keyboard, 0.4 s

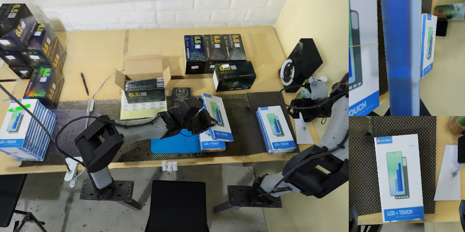R 486 695 393, -3 92 40, 100 1 6, 98. L 165 776 377, 82 53 21, 53 -84 10, 10. Camera 917, 0 88 47, 100 0 0

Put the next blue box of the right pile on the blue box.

L> a9 f37 s1 x10
